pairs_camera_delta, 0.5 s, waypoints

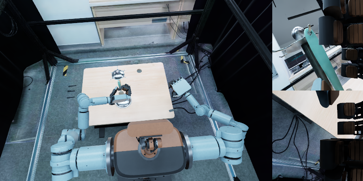R 293 -13 1242, 8 29 95, 13 94 -30, 15, tips -73 -80 101, -70 -103 106, -49 -116 106, -14 -82 62, 5 -92 53. L -105 -27 1084, -18 -92 35, 98 -15 13, 35, tips -74 79 104, -75 121 111, -52 134 110, -12 82 61, 8 91 53. Camera 1238, -2 -50 -87

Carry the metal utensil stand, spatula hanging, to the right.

R: position x=+0 y=+0 z=+0 rotation rx=+0.1 ry=+0.0 rz=-0.1 grip=+1 thumb thumb_x=+0 thumb_y=+0 thumb_z=+0 index index_x=+0 index_y=+0 index_z=+0 middle middle_x=+0 middle_y=+0 middle_z=+0 ring ring_x=+0 ring_y=+0 ring_z=+0 little little_x=+0 little_y=+0 little_z=+0 | L: position x=+8 y=+31 z=-57 rotation rx=+0.1 ry=-0.2 rz=-0.1 grip=+26 thumb thumb_x=-1 thumb_y=-6 thumb_z=+5 index index_x=-8 index_y=+19 index_z=+4 middle middle_x=-7 middle_y=+19 middle_z=+3 ring ring_x=+0 ring_y=+0 ring_z=+0 little little_x=+0 little_y=+0 little_z=+0
